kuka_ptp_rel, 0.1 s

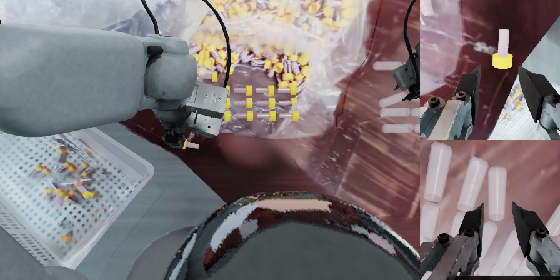R joints -95 -37 49 95 28 4 -66, 444 -392 495, 0 0 -100, 94 35 0, 28. L joints 91 76 -59 -119 -81 25 35, 342 97 496, 1 -1 -100, -97 22 -1, 36. Camera 109 39 1233, 29 0 -96, 0 -100 0

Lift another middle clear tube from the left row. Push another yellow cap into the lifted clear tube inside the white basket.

R: PTP_REL {A1 -0.65, A2 0.00, A3 -0.01, A4 -0.01, A5 -0.20, A6 -0.09, A7 0.60}
R: GRIP(27.4)
L: PTP_REL {A1 0.72, A2 0.12, A3 0.11, A4 -0.10, A5 -0.04, A6 0.02, A7 -0.87}
L: GRIP(37.0)
